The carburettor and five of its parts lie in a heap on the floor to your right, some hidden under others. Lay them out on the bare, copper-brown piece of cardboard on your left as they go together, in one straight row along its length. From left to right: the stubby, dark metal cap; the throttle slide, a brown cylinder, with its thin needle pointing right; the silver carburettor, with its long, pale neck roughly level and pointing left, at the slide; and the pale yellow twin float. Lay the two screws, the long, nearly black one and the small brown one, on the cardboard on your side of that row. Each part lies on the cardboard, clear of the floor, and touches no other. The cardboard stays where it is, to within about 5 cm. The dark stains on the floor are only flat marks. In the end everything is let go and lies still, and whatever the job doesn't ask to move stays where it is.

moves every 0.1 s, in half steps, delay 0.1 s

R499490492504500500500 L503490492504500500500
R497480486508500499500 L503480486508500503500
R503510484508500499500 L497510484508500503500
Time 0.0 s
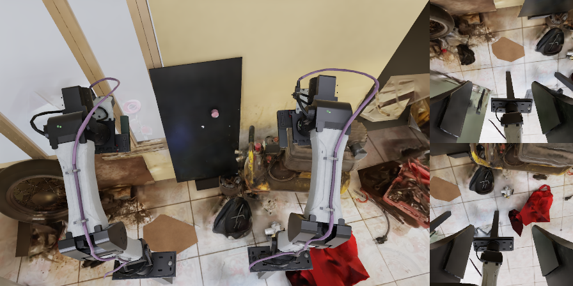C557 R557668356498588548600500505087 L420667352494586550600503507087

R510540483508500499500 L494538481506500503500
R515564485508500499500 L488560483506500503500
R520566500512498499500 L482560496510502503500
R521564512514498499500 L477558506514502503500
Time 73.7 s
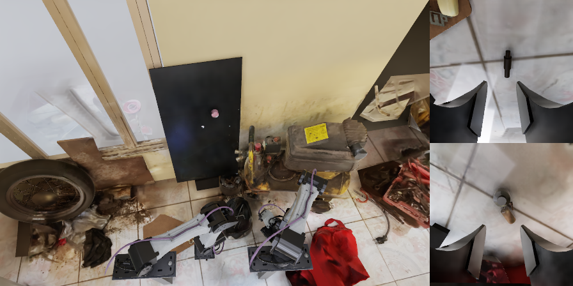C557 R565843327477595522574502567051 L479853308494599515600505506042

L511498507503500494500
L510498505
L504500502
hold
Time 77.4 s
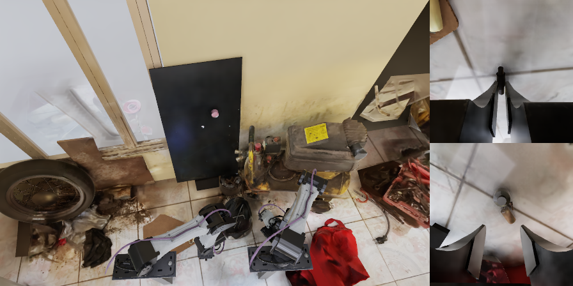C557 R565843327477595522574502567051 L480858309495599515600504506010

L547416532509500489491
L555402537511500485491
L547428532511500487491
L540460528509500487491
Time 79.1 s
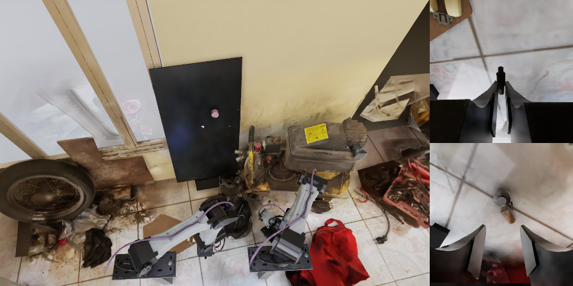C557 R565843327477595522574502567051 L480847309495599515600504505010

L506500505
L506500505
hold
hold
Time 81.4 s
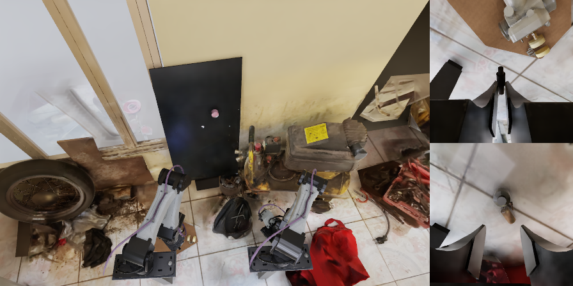C557 R565843327477595522574502567051 L444834316486598510568502573010

L432498520502480502491
L430500516502480502491
L428502518502478502491
L438504520502482502491
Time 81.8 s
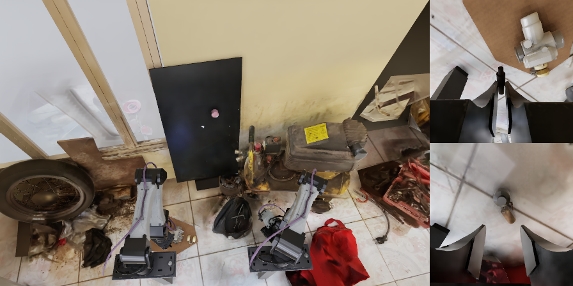C557 R565843327477595522574502567051 L432834317483598507553503585010

L440520525502476500491
L441534531504474500491
L452558522500468500491
L464572501494464499491
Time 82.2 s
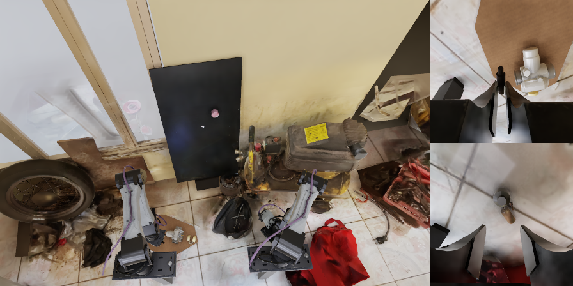C557 R565843327477595522574502567051 L421838323480597509535499594010

L485562489492472497491
L493554485490476497491
L493544489492480499491
L492544497494482499491
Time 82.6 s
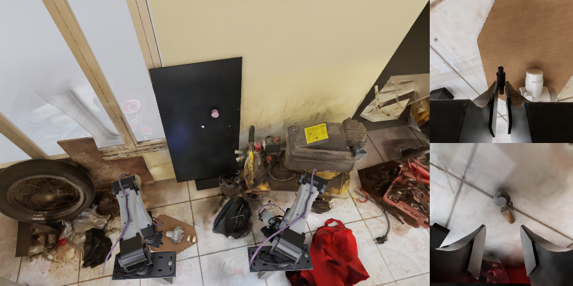C557 R565843327477595522574502567051 L420849322480598505523499597010

L492538495494486501491
L495530493494488501491
L495524493494492501491
L495522493494494501491
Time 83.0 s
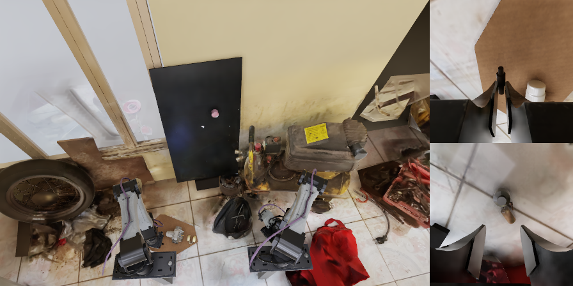C557 R565843327477595522574502567051 L420854322480598504518500598010

L494520495494496501491
L494520495494498501491
L494520495494498499491
L494516495
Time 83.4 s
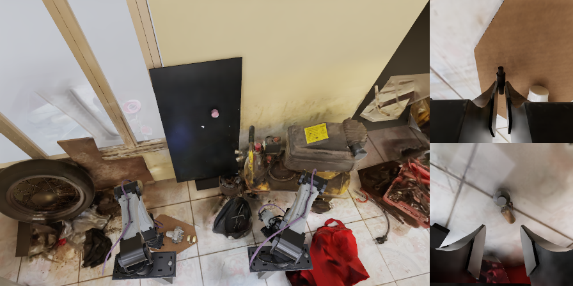C557 R565843327477595522574502567051 L420857322480598504517500599010

L494510495494498499491
L496506496
L496504498
L496504498
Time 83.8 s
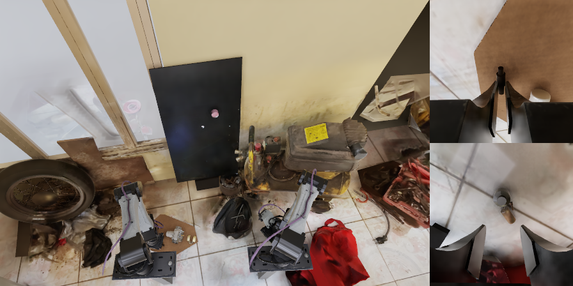C557 R565843327477595522574502567051 L419858322480598504516500599010

L496504496
L496502496
L498500496
hold
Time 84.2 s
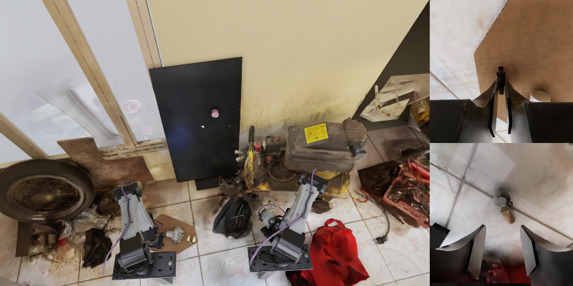C557 R565843327477595522574502567051 L419858321480598502516502599010

hold
hold
L497500506
L497500506
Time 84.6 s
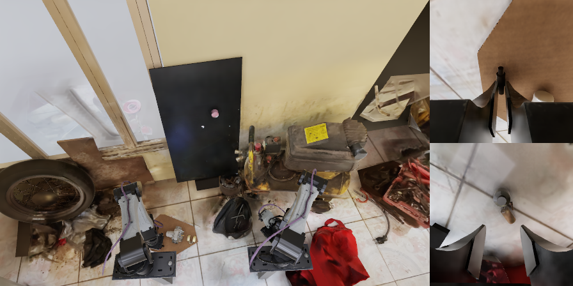C557 R565843327477595522574502567051 L419858321480598501516503599010

L498500504
hold
hold
L495496514504500502514
L492492523506500503506
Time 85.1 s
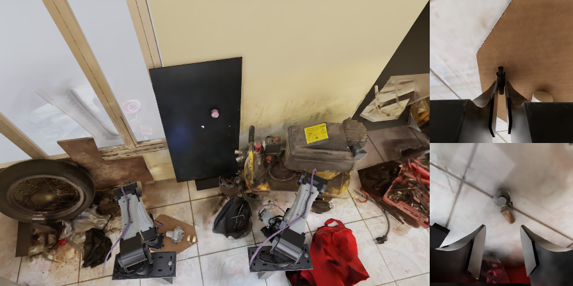C557 R565843327477595522574502567051 L419858321480598501516502599011

L487490533508500503521
L484486541510500503513
L484472541510500503519
L486456539508500503510
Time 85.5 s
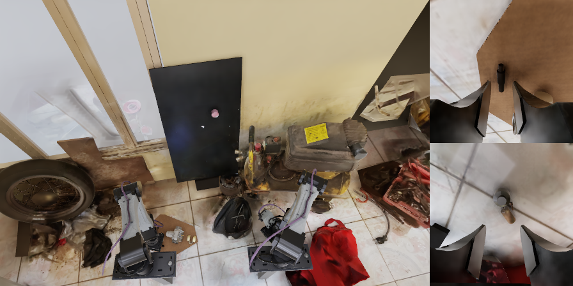C557 R565843327477595522574502567051 L419858321480598501516502599034

L482430539509516507511
L476412540509530509505
L478432540511530509500
L474430548513536511506
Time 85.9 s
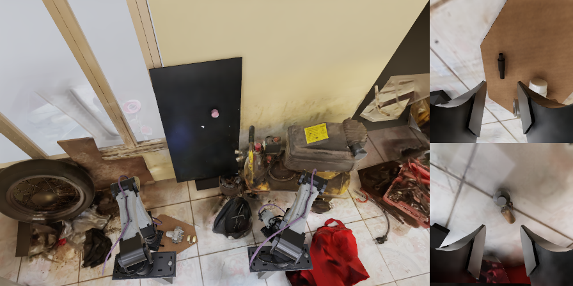C557 R565843327477595522574502567051 L418848321480598501524504597045

L470424547515544511506
L474434540513536511500
L470426545515540511505
L469422551517546512505
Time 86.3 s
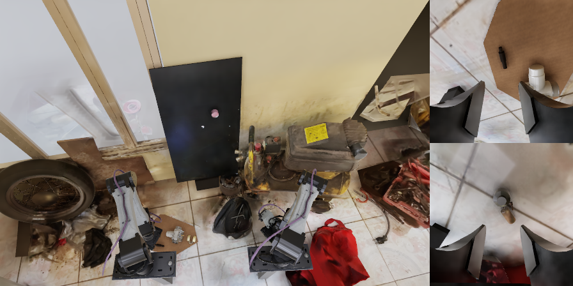C557 R565843327477595522574502567051 L417840322478597505537504593051

L474432544515538509500
L471426552517542510505
L471422554517548510505
L480434546516538505500
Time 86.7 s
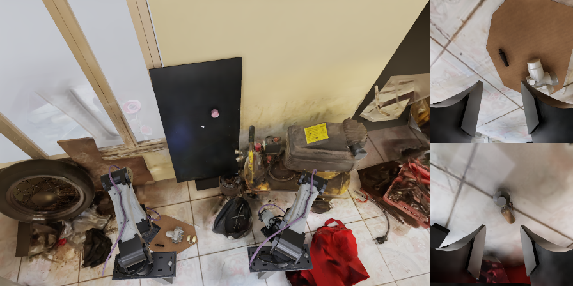C557 R565843327477595522574502567051 L414830323475596509553505585057

L477426552518542506506
L475422554520548506505
L482432545518540504500
L477426550520544504505
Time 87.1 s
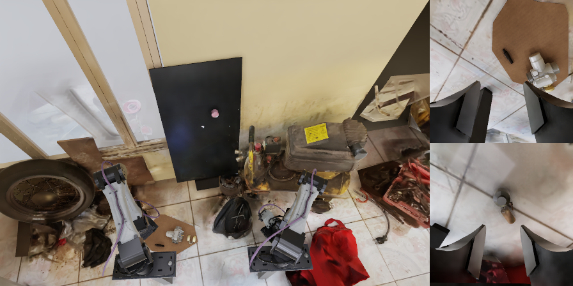C557 R565843327477595522574502567051 L410819325475596515568506573063

L475422554520550504505
L482434547518542504500
L480426548518546504506
L484424541516552501506
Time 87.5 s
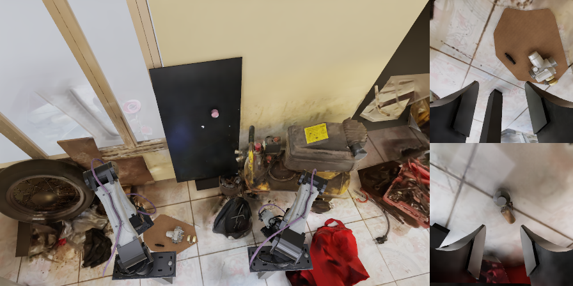C557 R565843327477595522574502567051 L406810330476594524580505560069

L491436529514542499500
R493528505 L489432533514544499505
R487556513 L493432532512548499505
R479562506 L495436528510544499500
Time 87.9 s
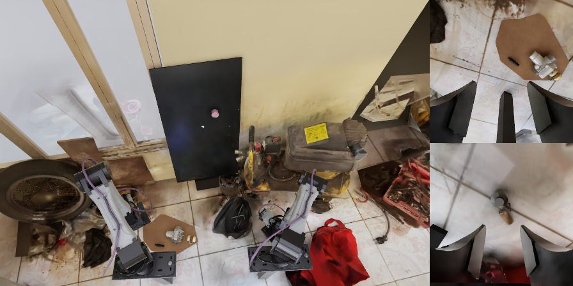C557 R567846331479595524574499567051 L403800332480593530589505545077

R475542486494502503500 L491424531512548499505
R479518470491504505500 L491424527512552499505
R486508473492506503500 L498436520510546497500
R490506477494504501500 L500442522510544497506
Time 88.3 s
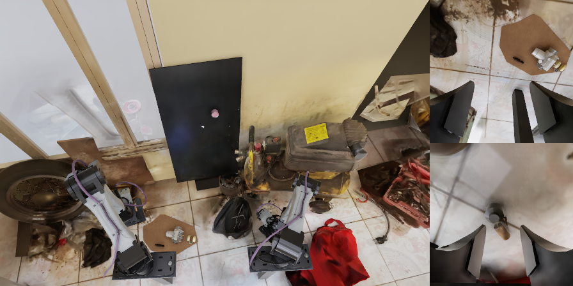C557 R565851331478595524574500568051 L399789335483592536596506529081

R490506477494504501500 L506450519509540495506
R490506479494502501500 L504448522511538495500
R492506481 L499448528514534497500
R493504485 L499456528514530497500
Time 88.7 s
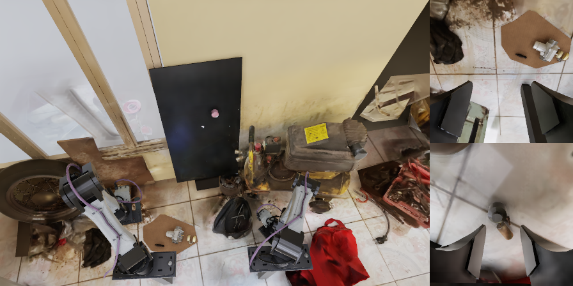C557 R564851330478595523574501567051 L399784335489592538599505516086

R497502492 L506474523511522495500
L508486519509516495500
L508492519509512495500
L508496521511510495500
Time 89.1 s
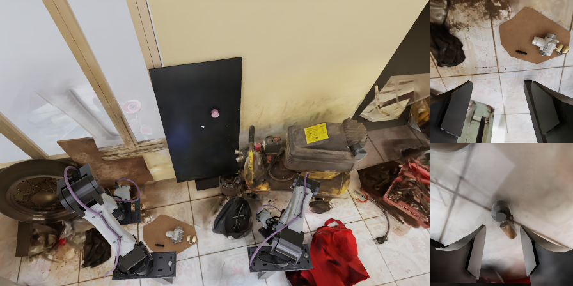C557 R564851329478595522575502567051 L400783334493593537600504509086

L508498521511508495500
L508500519509508493500
L510500519509508493500
L508498519511508495500
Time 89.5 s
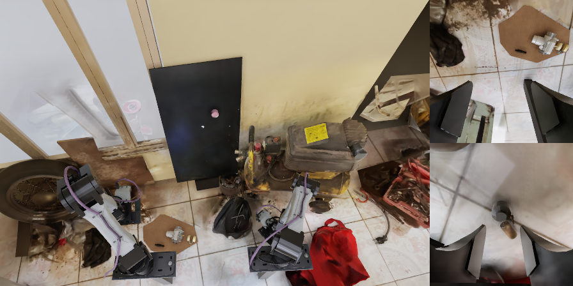C557 R564851329478595522575502567051 L400783333494593537600503508086

L506498521511508495500
L506496521511508495500
L506498521511508495500
L506498521511506495500
L504498518509506495500
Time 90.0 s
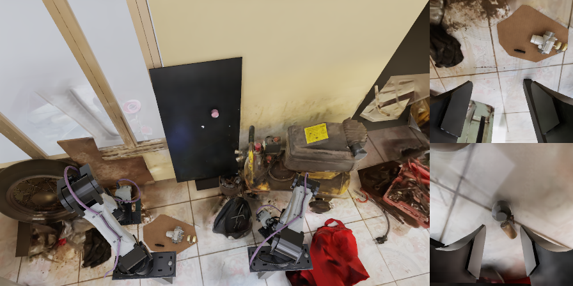C557 R564851329478595522575502567051 L401783334496593538600501507086

L501496516508504499500
L497496514506502501500
L497498508
L497498506
